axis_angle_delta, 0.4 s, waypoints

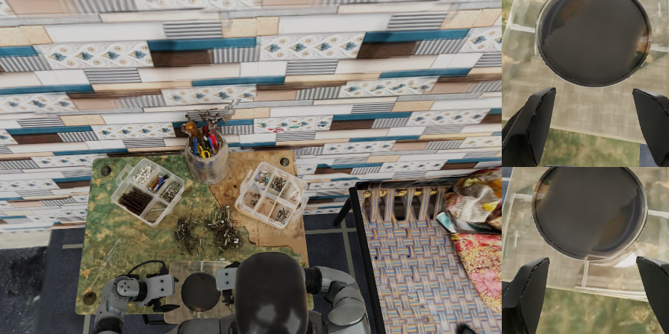R 141 105 34, -6 66 -75, 100 9 0, 64. L 128 234 28, 4 -66 -75, -100 -9 2, 60. Camera -38 52 1095, 45 -2 -89, -3 -100 1

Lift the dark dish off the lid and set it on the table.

right position: -0.1 -0.1 -0.9; rotation: -0.47 0.61 -0.64 0.4; gripper: 6.3
left position: -0.1 -0.1 -0.8; rotation: -0.54 -0.71 -0.44 0.2; gripper: 6.0
